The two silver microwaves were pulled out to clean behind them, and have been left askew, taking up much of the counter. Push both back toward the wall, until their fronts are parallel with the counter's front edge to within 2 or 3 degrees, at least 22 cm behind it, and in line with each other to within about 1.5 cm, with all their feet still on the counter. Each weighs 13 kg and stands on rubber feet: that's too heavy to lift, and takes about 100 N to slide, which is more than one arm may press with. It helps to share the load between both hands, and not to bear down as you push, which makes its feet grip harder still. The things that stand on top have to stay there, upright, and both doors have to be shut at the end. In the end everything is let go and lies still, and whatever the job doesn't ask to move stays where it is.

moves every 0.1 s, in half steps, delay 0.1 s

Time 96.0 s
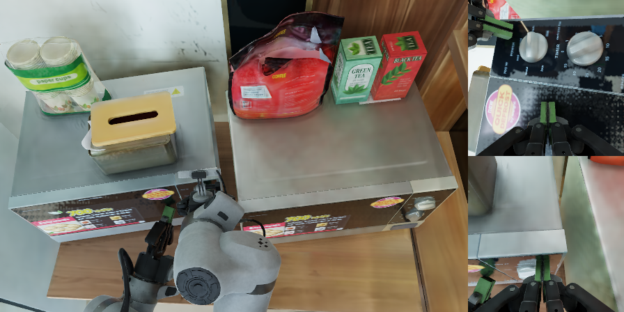C561 R476714349493566575599499510000e537636210 L451732346532467589513595530000e385663223

R523496592510502502500 L458440605513490497500
R525496598510502502500 L461440611513488497500
R525496598510504502500e503564554 L457440609513488497500e503516542
R522496598510504502500e503564554 L452440610513488497500
R523494599511504504500e503564554 L449432615516488497500e503514542
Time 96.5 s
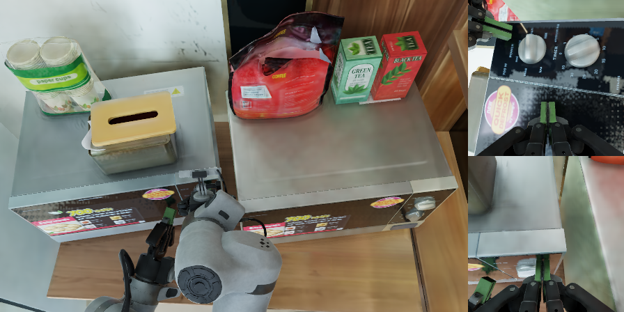C561 R477714349493567574599498511000e537636210 L451733345532468589513595529000e385663223

R513496584510502502500e502556547 L466446592513492500500
R504498569508502504500e500546541 L470450578513492500500e503506529
R498498565508502504500e498546540 L472454571513494500500
R493500552505502503500 L476450566514494502500e503502526
R489500544 L483456555512496503500
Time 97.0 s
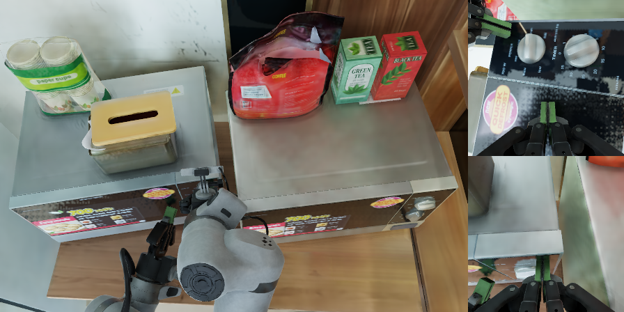C561 R477714350493566575599498511000e538637211 L452733346532469589513595529000e385663224

R488502536502500503500 L487464541510496502500e505496519
R487502531 L490466536510496502500
R487502531 L488466536510496502500
R487502526 L487468528510498502500
R486504521 L489470524510498502500
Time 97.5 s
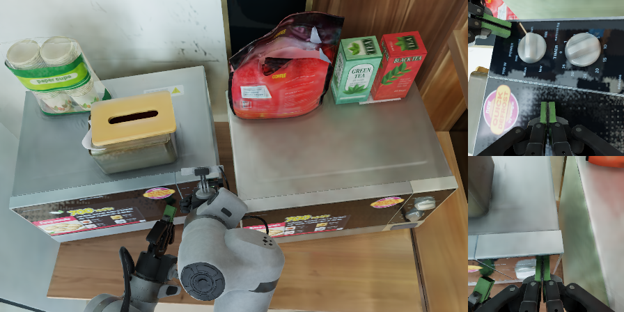C561 R477713350493566574599499511000e538637211 L452733346532468589513595529000e385663224

R487504516 L491472517507498502500
R486504511 L493472513507498502500
R485504507501500502500 L495474509507500502500
R485504507 L495474509507500502500
R486504508 L495474509507500502500
R489504509 L495474509507500502500
R490504510 L493474508507500502500
R500500500 L500500500500500500500
hold
L500500497
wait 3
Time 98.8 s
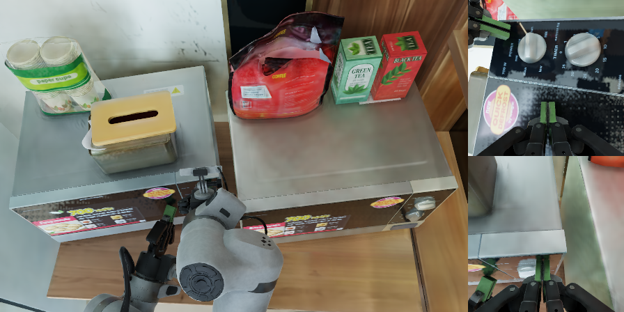C561 R477713350492566574599499511000e538637211 L452733346532468589513595529000e385663224

hold
hold
hold
hold
L496500498
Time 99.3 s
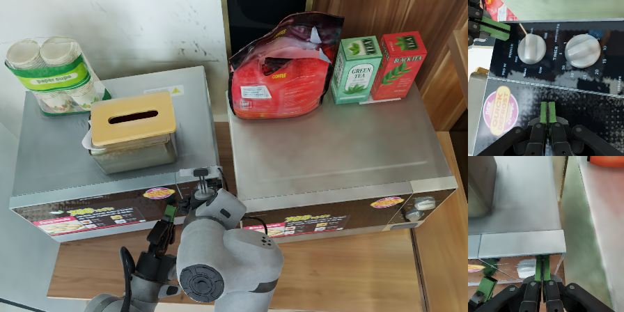C561 R477713350492566575599499511000e538637211 L452733346532469589513595529000e385663224

L496498498
L494498499
L497498500
hold
hold
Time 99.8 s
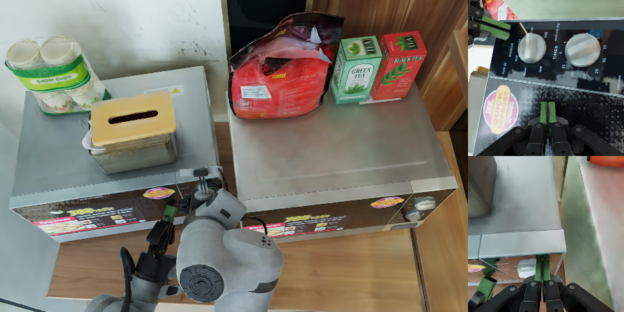C561 R477713350492566575599499511000e538637211 L452733346532468589513595529000e385663224

hold
hold
hold
R504502517 L489478519506498501500
R508502535503504500500 L479458537511496501500
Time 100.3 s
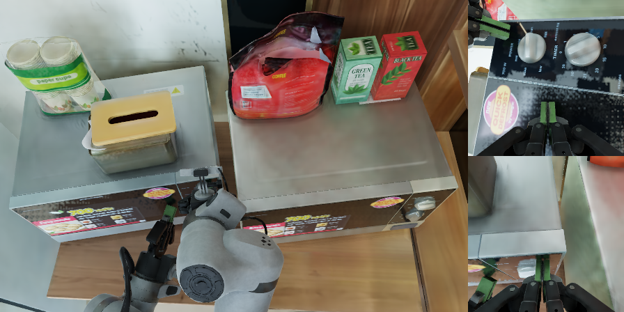C561 R477713350492566575599499511000e538637211 L452733346532468589513595529000e385663224

R512500547506504501500 L472452551513494500500
R512498560506504501500e494538531 L466444566514492499500
R511496565507504499500 L462440574515490496500
R515496573508506501500 L458436582516490495500
R517496579508504501500 L459436589516488495500
R516496584508504501500 L460434594516488495500
R517496589508504501500 L462434600516488495500
R518496593508504501500 L463434604516488495500
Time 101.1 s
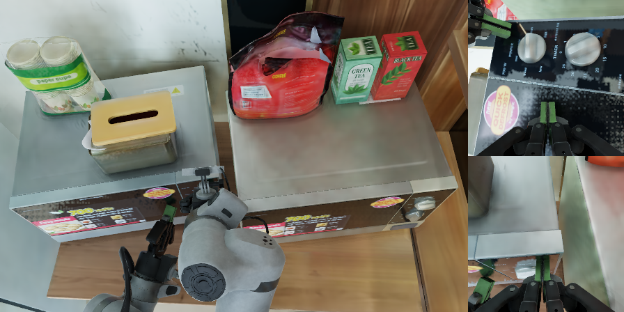C561 R477714350493566575599499510000e538637211 L452733346532469589512595529000e385662225

R518496593508504501500e496562549 L464434603517488496500e498524535
R514494591508504501500e493562549 L464436603517488496500
R508492581508504501500e493552542 L473444585514490499500
R500490567506502501500e490544536 L482452571513492500500
R498492561e491542533 L484454567513494500500e498518522
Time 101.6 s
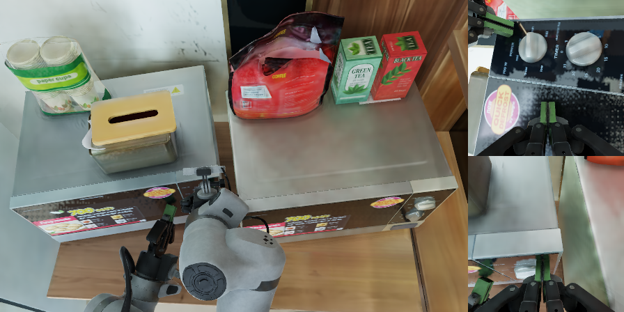C561 R478714351493566575600500510000e539637212 L452733347531468590513595529000e385662225

R492492550 L490458554513496500500
R490494542503500500500 L495464545511496501500
R488494536 L499466537511498501500
R487494531 L499470531508498501500
R488494530 L497470531508498501500
R489496524 L496470527508498501500
R488496520500500500500 L495472519508500501500
R490496516 L497474515508500501500
R490496510 L499476508507500502500
R489496506 L501476504507500502500
R489496506 L501476504507500502500
R489496506 L502478506507500502500
R491496507 L502478506507500502500
R491496507 L502480506507500502500
R500500500 L500500500500500500500
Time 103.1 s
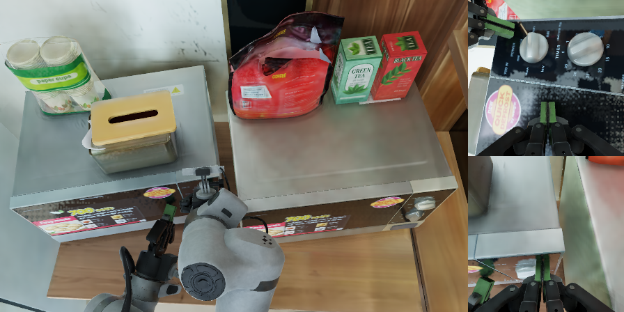C561 R477714351492566575599500510000e538637212 L452732347531468589513595529000e386662225

R500500500
hold
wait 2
Le500500500
Le500500500
hold
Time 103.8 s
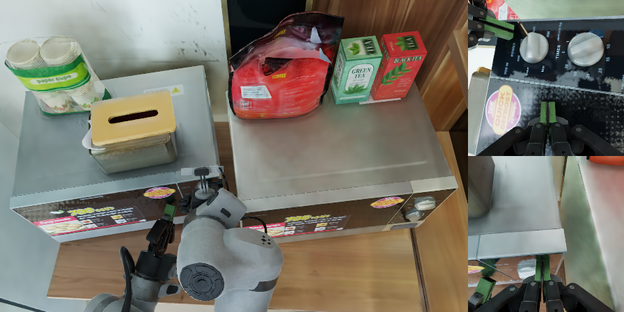C561 R477714351492566575600500510000e538637212 L452732347531468589513595529000e386662225

hold
hold
hold
R485496484500492497500 L473496486503498488500
R467494468499484496500 L446490471504498473500
R465494466498482494500 L442490469506498472500
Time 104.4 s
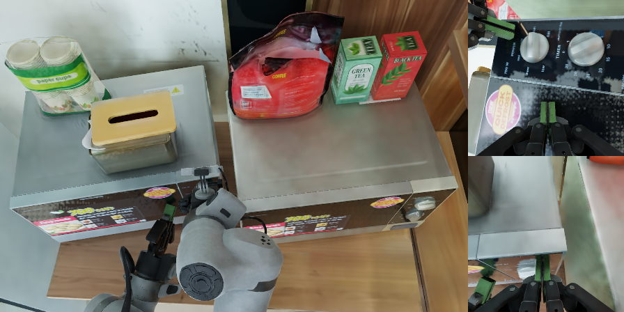C561 R476714350492566575599499511000e538637211 L451732347531468589514595529000e385662224

R458492457497478493500 L427490456509496470500
R454492449497476490500 L422488450509496467500
R455492447497476487500 L422488447509496467500
R453494445497474484500 L421486446510496471500
R455496447499472480500 L419486444510496474500
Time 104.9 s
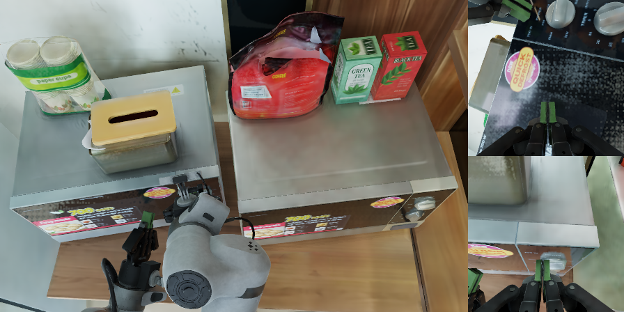C561 R467713345487567573597494523000e537637210 L437730341523461589528590533000e384662216

R457498450498474478500 L423486446511496478500
R457500455500474477500 L419488450510494484500
R455502459500474474500 L416490452508494491500
R456504464500476474500 L417492457508494494500
R449508469498476478500 L412494460506496501500
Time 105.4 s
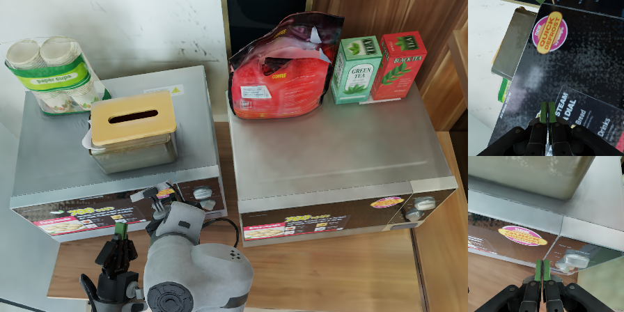C561 R457713339484568571590482538000e535636209 L421728333514455588534586538000e384663206

R444512475498476481500 L410494464503496507500
R442514482499476486500 L413494468503496510500
R436520490498478491500 L411494472501498514500
R429524495496478498500 L412494476500498516500
R428524499496480501500 L414494479499498518500
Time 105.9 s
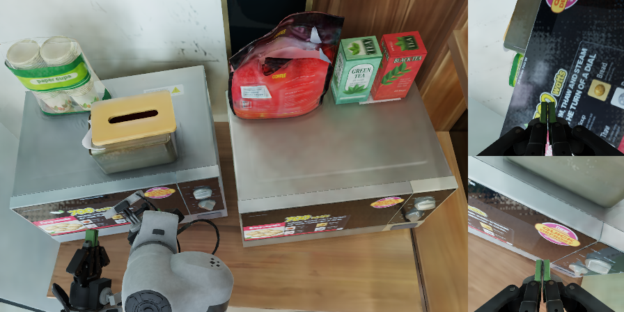C561 R447715334481571568582473551000e533637210 L403727329511455589527587541000e386660201

R424524504495480509500 L413492485499500518500
R425520509494482518500 L413492488499502518500
R429516511496484524500 L418494491501504517500
R447510514498488520500 L443498489500504513500
R461504518499492524500 L453500492500504510500
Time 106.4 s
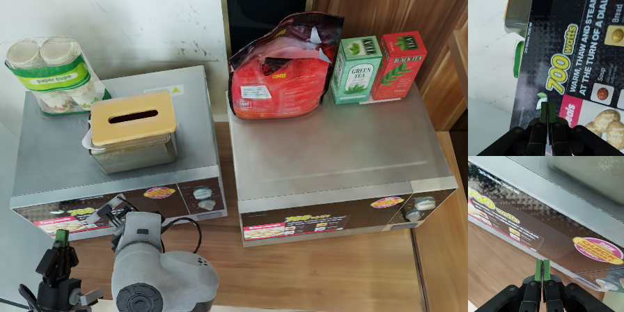C561 R434719333470572563578480560000e531644214 L387725329514457589515590541000e388656200

R467498519499494524500 L462502494501506507500
R469494519500494526500 L465504495499506506500
R473494517499496524500 L469506497499506506500
R476494514499496521500 L475506497499506506500
R479494512499496518500 L483510498498506504500
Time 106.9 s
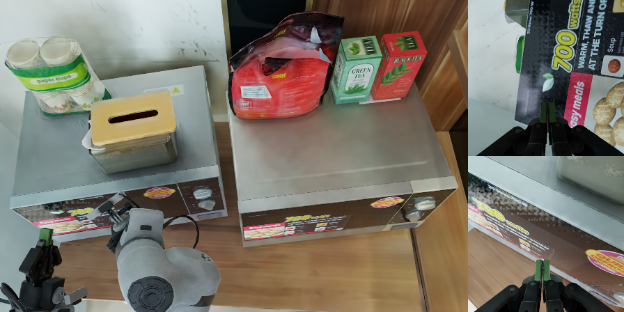C561 R429721335461569562578489561000e531648218 L378723329516457589511590542000e388656201

R484492512499498518500 L486510498500508503500
R487490513499498518500 L488512497500508503500
R488488514499500518500 L486512498500508503500
R488488514501500520500 L485512497500506503500
R490490510500500516500 L489514496498506501500
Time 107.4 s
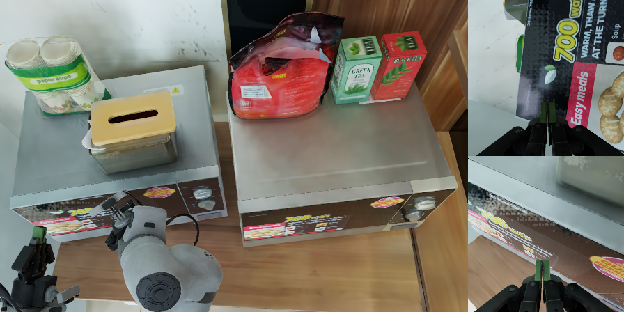C561 R427721336456566561578495562000e531651220 L375722330518457589509590542000e388656201

R493492508500500513500 L495514494
R495492507499500511500 L501516492
R495490504499500511500 L504518492
R495490504500500510500 L504518492
R498492504499502508500 L504518492
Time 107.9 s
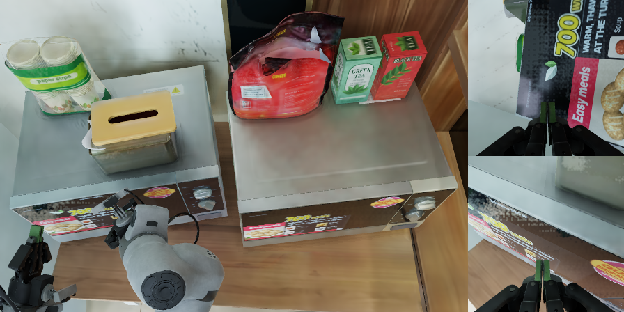C561 R427720337454564561578498562000e531652221 L374722331519458589508591542000e388656202

R498496501 L502514493
L501508494
hold
hold
hold
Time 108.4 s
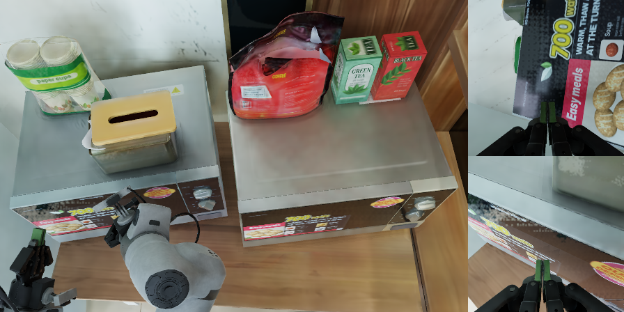C561 R426719337452563561579501561000e532653221 L374724329520458589509591540000e388656203

hold
hold
R499502511502498496500 L497498512
R495502522 L496498521502498499500
R491502527 L496498527
R490504529 L494500531
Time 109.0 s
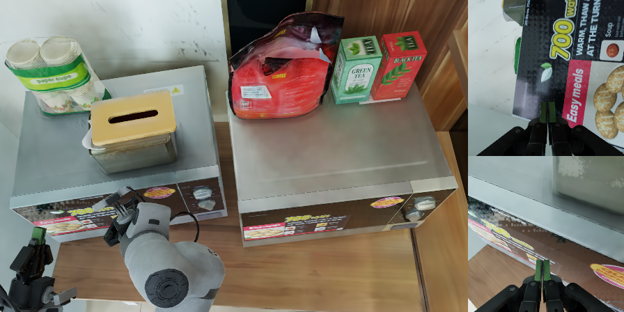C561 R426719338452562561579501561000e532654222 L374724330521458588509591541000e387656203

R489506524 L491500527
R488506523 L487502526
R487506518 L486502521502494496500
R486506514501498494500 L485502520500494497500
R484506512501498494500 L485502520500494497500
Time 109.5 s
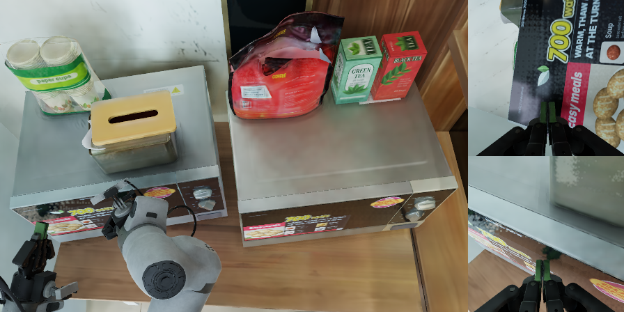C561 R424719342451562562579501561000e531658223 L375724333523458588509591541000e387657206

R488506514501498494500 L485500522499494496500
R507500531502502493500 L490498539498494497500
R525496547505504493500 L495496558496494498500
R538494564507508492500 L498496574496494498500
R552490578509510493500 L501494591493496498500
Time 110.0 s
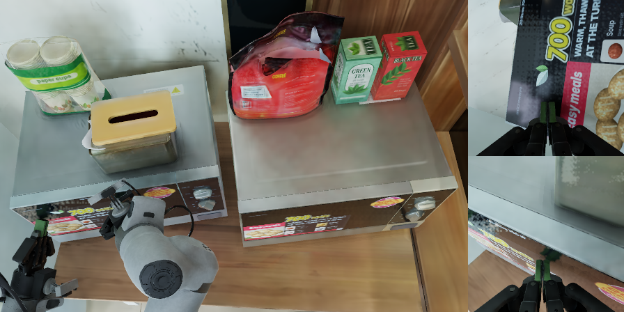C561 R422719342451562561579501562000e530659224 L375723335523457587509590542000e386658207

R560490588509512493500 L504494602493496498500
R567488597511512491500 L506492613493496498500
R564488600511512491500 L505492622493496498500
R564488605511514491500 L503492628492496499500
R558488605511514491500 L503492631492498499500
R558488607511514491500e485554517 L501492635492498499500e490522567
R555488610511514491500e481558518 L493492641492496499500e489524570
R553488611511514488500e478562517 L491488646492496499500
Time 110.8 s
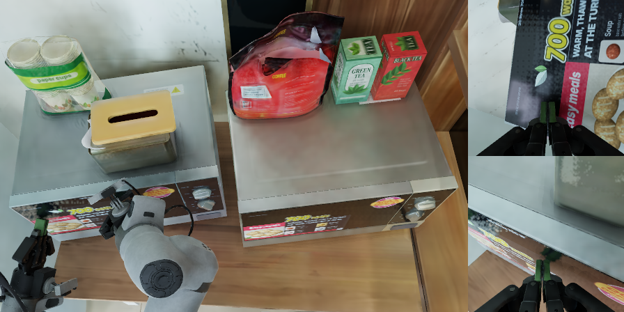C561 R422719342451562561579501562000e530660224 L374724336524457587509590542000e386659207

R556488609511514488500e480558516 L494490643492496499500e490524567
R553488611511514488500e477562516 L494488643493496498500e489526570
R559488612512514486500e478558515 L495490645490494498500e490524567
R554486613512514486500e476562514 L493486644493496498500
R500500500500500500500 L500500500500500500500
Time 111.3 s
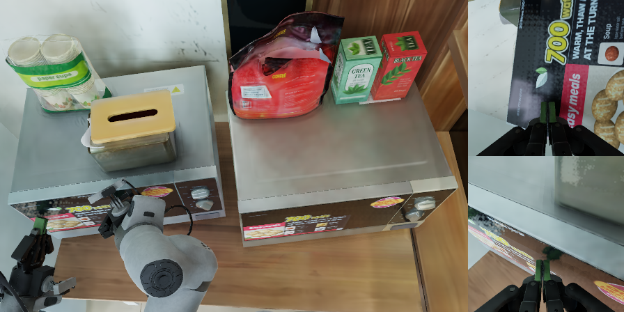C561 R421720343450561562579503561000e530661225 L374724337525457587509590542000e385659209

R500500500 L500500500
R499502496 L509500483
R499502496 L509500483
R499502496 L506502485
R499502496 L504500489
